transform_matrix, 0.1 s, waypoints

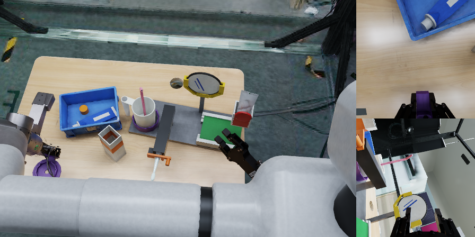R 328 138 186, 63 73 25, -1 -32 95, 41. L 271 638 100, 23 -1 -97, -6 -100 0, 21. Camera -147 225 1115, 49 4 -87, 8 -100 0
right matrix: -0.774 -0.006 0.633 0.328 0.602 -0.318 0.733 0.138 0.197 0.948 0.250 0.186; gripper: 0.041
left matrix: 0.972 -0.064 0.225 0.271 -0.062 -0.998 -0.014 0.638 0.226 0.000 -0.974 0.100; gripper: 0.021

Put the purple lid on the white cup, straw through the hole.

right matrix: -0.773 -0.005 0.634 0.328 0.603 -0.316 0.733 0.139 0.197 0.949 0.247 0.186; gripper: 0.042
left matrix: 0.967 -0.066 0.245 0.277 -0.064 -0.998 -0.019 0.637 0.245 0.003 -0.969 0.114; gripper: 0.000
